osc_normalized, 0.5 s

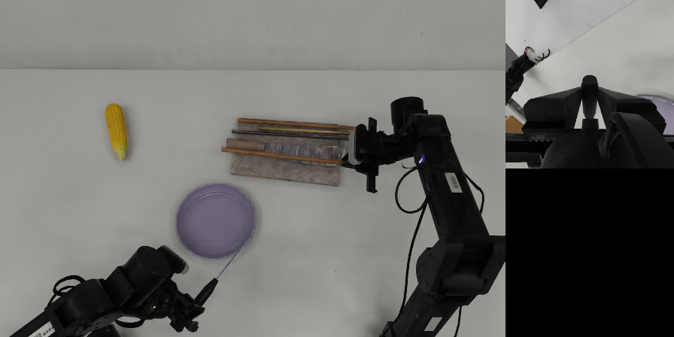R 411 -222 124, 19 55 -81, -98 12 -15, 10. L 84 108 136, 2 -57 -82, 54 70 -47, 20. Camera -3 -10 892, 46 1 -89, 1 -100 -1

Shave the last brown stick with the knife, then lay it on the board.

[0.346, -0.130, -0.159, -0.004, -0.041, 0.033, 1.00, 0.000, 0.000, 0.000, 0.000, 0.000, 0.000, 1.00]
